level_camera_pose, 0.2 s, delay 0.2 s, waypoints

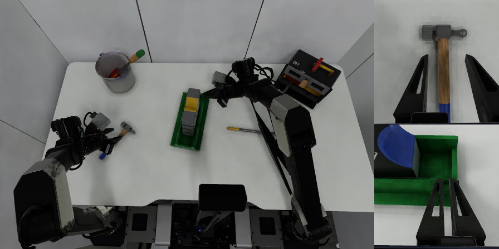R 61 778 453, -84 53 15, 18 1 98, 11. L -271 768 290, 43 71 56, 79 0 -61, 43. Camera 824, -2 92 39, 100 2 0
R515694363416553515518501598011 L432692322543571556579500439043

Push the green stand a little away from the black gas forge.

R511697362416553513516501599012 L432692322543571556579500439044
